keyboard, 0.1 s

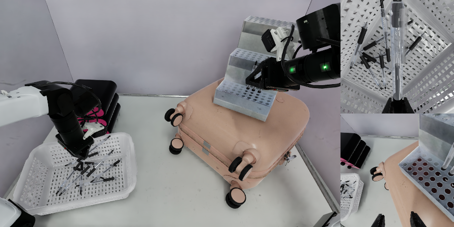R 228 279 458, -42 63 66, 91 29 30, 27. L -270 529 401, 2 100 4, 78 1 -63, 8. Camera 685, 1 65 76, 100 -2 0

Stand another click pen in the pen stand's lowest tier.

R> a21 f1 s9 k2 q1 j2 L> d24 r18 s2 i3 e2 l5 x8
